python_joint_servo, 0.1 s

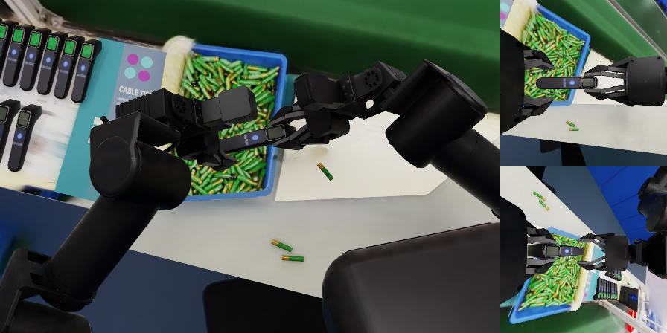R joints -21 -27 40 -117 7 49 66, 378 20 172, 0 72 -69, 100 1 0, 33. L joints -22 40 -38 -122 -23 51 -84, 378 120 164, -1 -45 -89, -100 3 0, 60. Camera 152 117 941, 22 -4 -97, -18 -98 0
right.servo_j([-0.374, -0.463, 0.701, -2.033, 0.121, 0.858, 1.158])
right.gripper.move(0.033)
left.servo_j([-0.384, 0.699, -0.668, -2.134, -0.397, 0.893, -1.470])
left.gripper.move(0.060)

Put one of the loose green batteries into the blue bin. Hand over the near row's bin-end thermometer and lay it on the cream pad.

right.servo_j([-0.326, -0.545, 0.633, -2.049, 0.087, 0.793, 1.181])
right.gripper.move(0.000)
left.servo_j([-0.394, 0.735, -0.684, -2.158, -0.354, 0.910, -1.439])
